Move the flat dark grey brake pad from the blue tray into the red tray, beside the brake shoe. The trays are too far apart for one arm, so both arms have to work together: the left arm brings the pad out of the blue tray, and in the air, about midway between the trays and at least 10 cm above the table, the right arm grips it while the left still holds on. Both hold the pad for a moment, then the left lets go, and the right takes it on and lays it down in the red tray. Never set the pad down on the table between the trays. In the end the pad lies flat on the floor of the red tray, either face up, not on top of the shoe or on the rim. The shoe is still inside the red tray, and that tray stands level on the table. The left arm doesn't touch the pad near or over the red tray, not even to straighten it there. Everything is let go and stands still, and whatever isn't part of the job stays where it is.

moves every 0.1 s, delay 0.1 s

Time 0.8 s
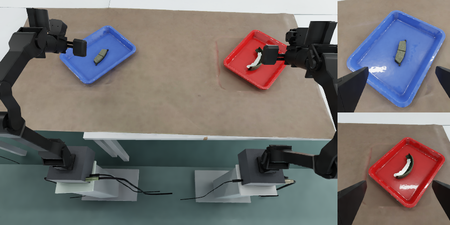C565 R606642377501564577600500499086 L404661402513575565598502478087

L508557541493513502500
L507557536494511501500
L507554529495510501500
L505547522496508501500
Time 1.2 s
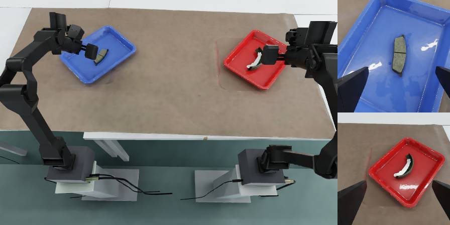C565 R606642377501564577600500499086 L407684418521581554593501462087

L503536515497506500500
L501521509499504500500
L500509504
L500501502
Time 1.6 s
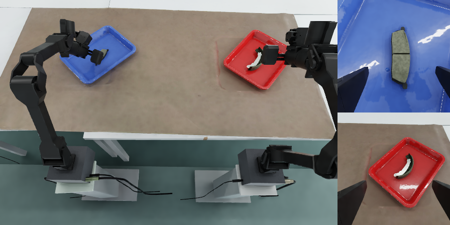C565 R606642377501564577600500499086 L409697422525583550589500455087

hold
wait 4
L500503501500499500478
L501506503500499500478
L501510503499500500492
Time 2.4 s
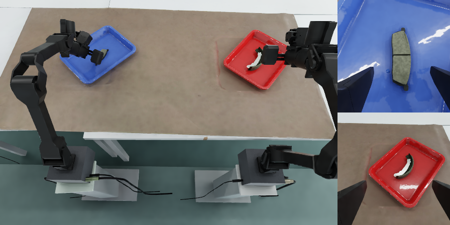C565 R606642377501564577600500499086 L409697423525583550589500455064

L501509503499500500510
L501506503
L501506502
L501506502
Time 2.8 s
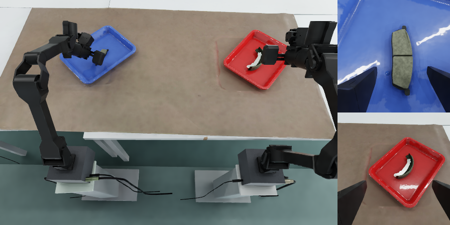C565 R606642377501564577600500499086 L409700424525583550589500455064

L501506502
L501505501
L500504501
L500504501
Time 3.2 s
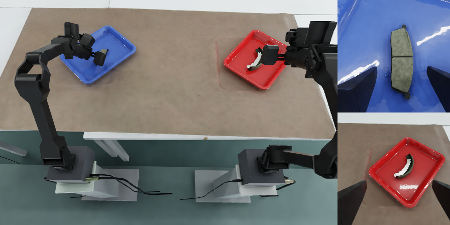C565 R606642377501564577600500499086 L410702425525583550589500455064

L500504501
L500504501
L500505501
L500506501
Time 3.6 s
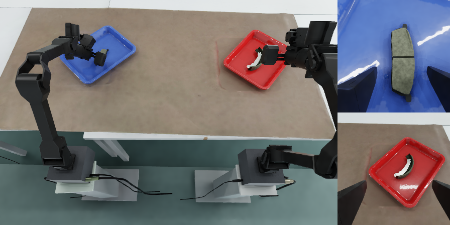C565 R606642377501564577600500499086 L410704425525583550589500455064

L499506501
L500506500
L501505500
L501504500
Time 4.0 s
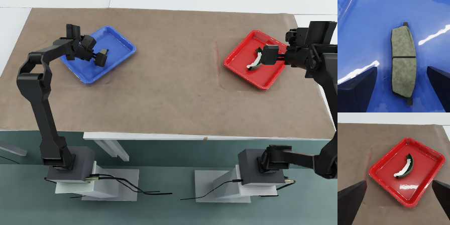C565 R606642377501564577600500499086 L410705426525583550589500455064

L500503500500500500460
L499502500500499500460
L500501499500500500461
L500500499500500500480
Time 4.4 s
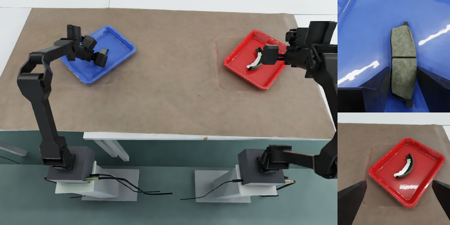C565 R606642377501564577600500499086 L410706426525583550590500456030

L499501500500500500482
L500501499500500500482
L500499500500500500482
hold
hold
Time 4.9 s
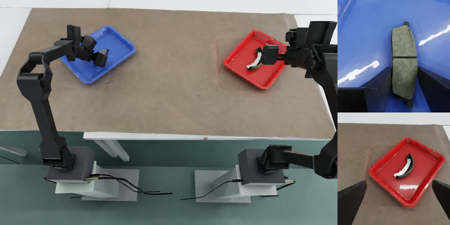C565 R606642377501564577600500499086 L410706426525583550590500456029

hold
hold
L505485500
L514456498
L516446498
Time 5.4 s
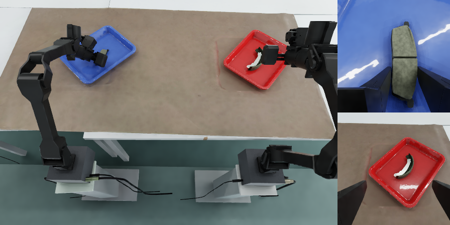C565 R606642377501564577600500499086 L411703425524584549590500456029

L509464499
L502491500
hold
hold
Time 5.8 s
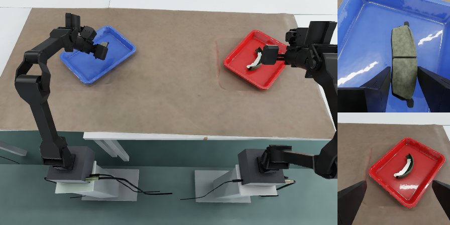C565 R606642377501564577600500499086 L415692425525583549589500455029

L500497501
L500498500
L500498501
hold
hold
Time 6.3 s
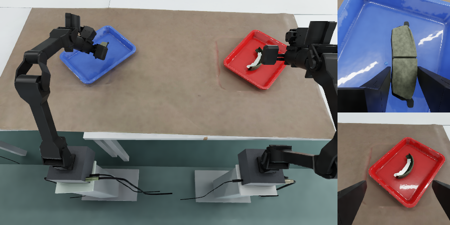C565 R606642377501564577600500499086 L415692425525583550590500455029

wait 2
L502499501
L505499503501499498490
L510498506502497496490
L515498508502496494490
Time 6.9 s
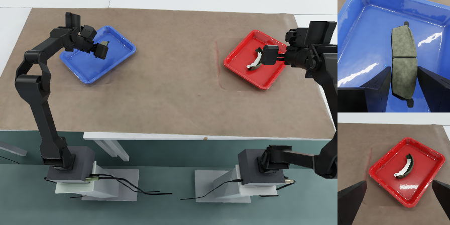C565 R606642377501564577600500499086 L416691426525582551590499456029

L520498510503495492490
L525496512503494490490
L530494513504494487490
L534493513504494485490
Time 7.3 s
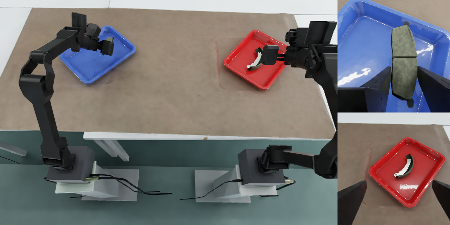C565 R606642377501564577600500499086 L424690430530577556593490463029

L538491513504493484490
L541491512503493482490
L544488511503494480490
L548486509502495479490
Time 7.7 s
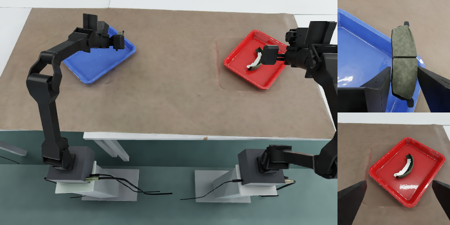C565 R606642377501564577600500499086 L440687434541566563591470472029

L550486507501496478490
L552485504501497476490
L553484500500498475490
L553483497498499475490
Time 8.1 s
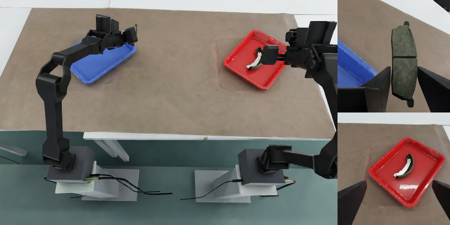C565 R606642377501564577600500499086 L460682436555550567579443477029

L552483494496500475490
L550484490496502475490
L549482487495503475490
L547484485494504477490
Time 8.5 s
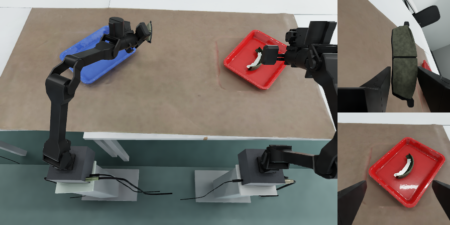C565 R606642377501564577600500499086 L481676433569533565555419482029

L544482484494504478490
L541483482494505479490
L538484480494506481490
L534486481493507483490
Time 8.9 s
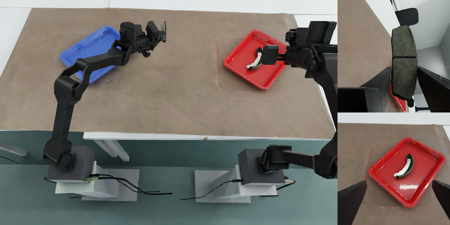C565 R606642377501564577600500499086 L498670426580516558528405488029

L530488482493507484490
L525489483494506486490
L520491484495505489490
L516493487496504492490
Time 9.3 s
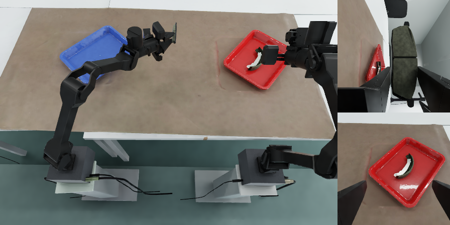C565 R606642377501564577600500499086 L509665419586504551507400496029

L511496491497503494490
L506498495498502496490
L503501498
hold
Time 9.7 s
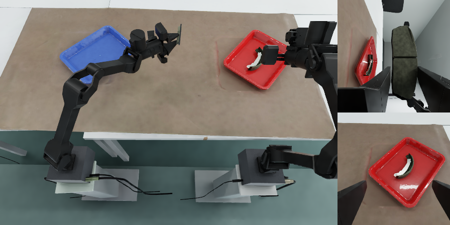C565 R606642377501564577600500499086 L513663416588499548499400500029

hold
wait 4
R499500502
R495500508501500503500
R489500516503501507500
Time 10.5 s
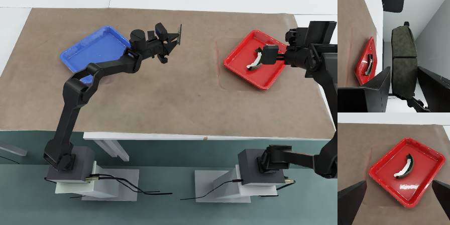C565 R606642378501563577600501499086 L514663416588499548499400500029

R484499524505502512500
R478500530505501515500
R472501535505501518500
R466502538505501521500
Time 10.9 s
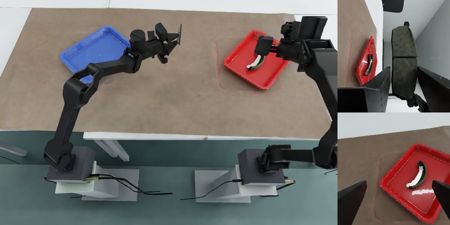C565 R599643388492557581598517497086 L514663416588499548499400500029

R462502539506500523500
R457503539505499525500
R452504538504498527500
R449506535503497529500
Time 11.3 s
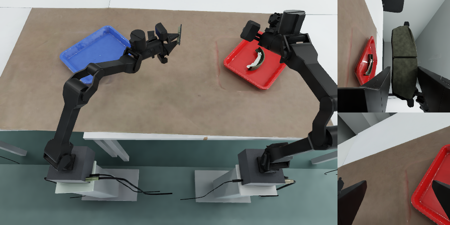C565 R583644405476545586588548499086 L514663416588499548499400500029

R447509531501495529500
R445511526500494529500
R444511521498493529500
R445513515497492527500
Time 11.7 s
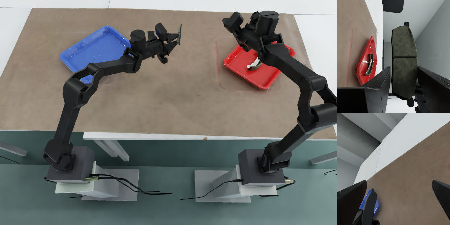C565 R562648418456529585562578505086 L514663416588499548499400500029

R447514510496491526500
R451514505495490525500
R453515500494489522500
R458514496494490520500
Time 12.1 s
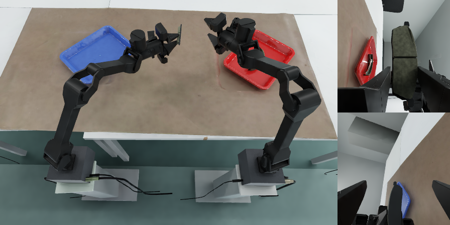C565 R541654422439514578529595506086 L514663416588499548499400500029

R464514494494491517500
R469512493495492515500
R477511494495493511500
R484507494497494508500
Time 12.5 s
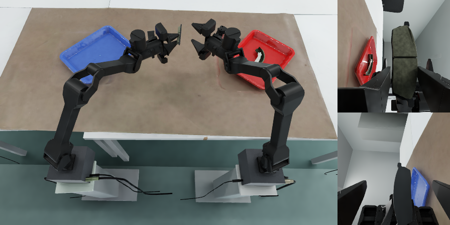C565 R527660420429504570506600501086 L514663416588499548499400500029

R490504495498496504500
R495502498
hold
hold
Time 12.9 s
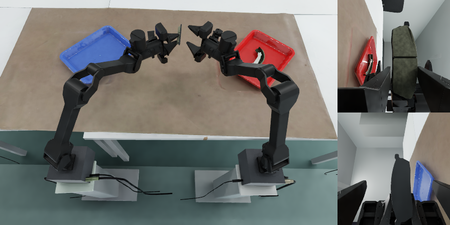C565 R523661419426501567501600499086 L514663416588499548499400500029

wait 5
R496500502500500500477
R493501504500500500477
R492500505501500501490
R493501505500500500510
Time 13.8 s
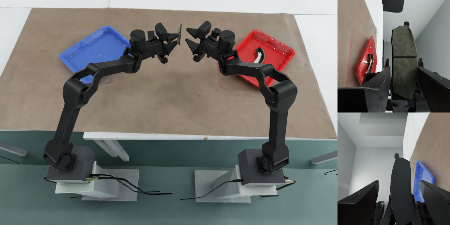C565 R521662420425501566501600499060 L514663416588499548499400500029

R493501505
R493500504
R495501504500499500500
R495500503
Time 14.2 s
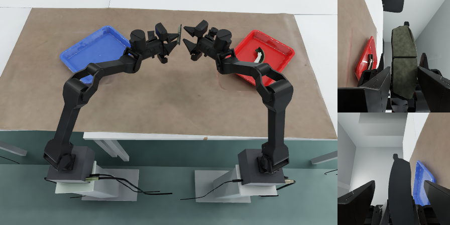C565 R519662422425501566501600499064 L514663416588499548499400500029

R496500503
R497501503
R496501503
R497501503
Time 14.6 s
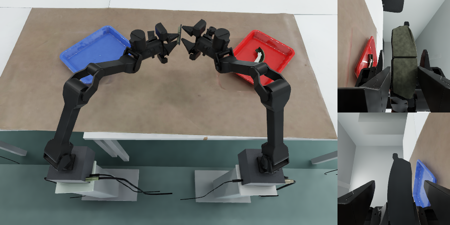C565 R517662423424501565501600499064 L514663416588499548499400500029

R498500503
R498500503
R498500504
R497500504
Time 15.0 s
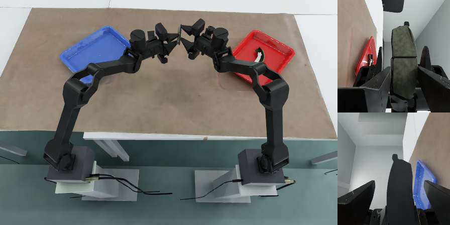C565 R516662424424501565501600499064 L514663416588499548499400500029

R496499503
R496499503
R497499503
R498500502
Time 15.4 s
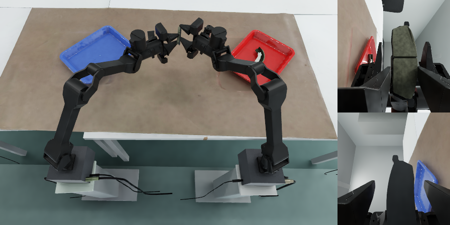C565 R514662425424501565501600499064 L514663416588499548499400500029

R499500501500500501460
R500501501500500501460
R501501501500500500460
R501500501501500500478
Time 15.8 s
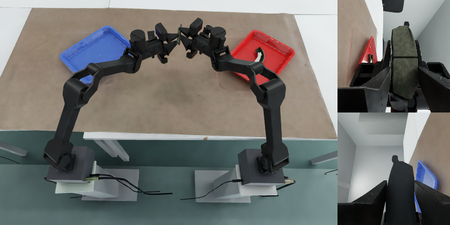C565 R514663425424501565500600499031 L514664416588499548500400500029

R500500500500500500480
R500499501500501500480
R500499500500500500480
hold
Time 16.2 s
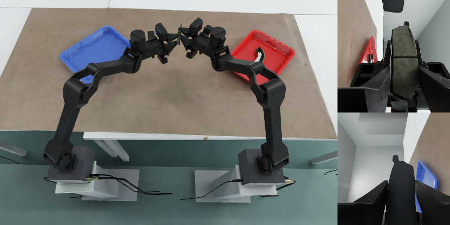C565 R514662425424501565500600499031 L513664416588500548500400500029

hold
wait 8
L500499499500500500536
L500500500500500500536
L500501500500500500530
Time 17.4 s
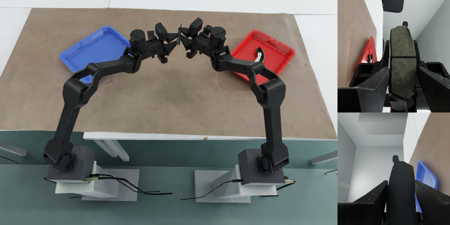C565 R514663425424501565500600499030 L513663416588499548499400499046

L500503500500500501508
hold
hold
L500502500
